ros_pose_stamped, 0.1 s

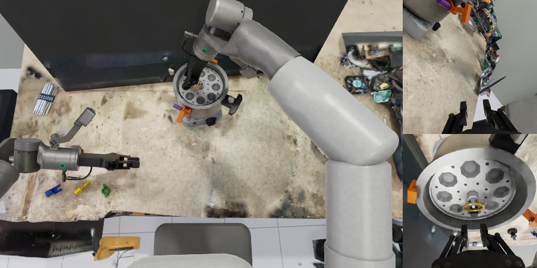R 555 38 169, 4 35 -94, -100 8 -1, 21. L 336 177 108, 0 -97 -26, -50 -22 84, 26. Camera 146 0 849, 34 0 -94, 0 -100 0
right_pose: {position: {x: 0.5555, y: 0.0375, z: 0.1694}, orientation: {x: -0.668, y: 0.723, z: 0.116, w: 0.136}}
right_gripper: {position: 0.0208}
left_pose: {position: {x: 0.3364, y: 0.1768, z: 0.1077}, orientation: {x: 0.765, y: -0.206, z: 0.159, w: 0.589}}
left_gripper: {position: 0.0265}

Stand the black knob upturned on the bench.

right_pose: {position: {x: 0.5547, y: 0.0293, z: 0.1926}, orientation: {x: -0.669, y: 0.722, z: 0.115, w: 0.136}}
right_gripper: {position: 0.0209}
left_pose: {position: {x: 0.3365, y: 0.1768, z: 0.1078}, orientation: {x: 0.765, y: -0.206, z: 0.159, w: 0.589}}
left_gripper: {position: 0.0258}
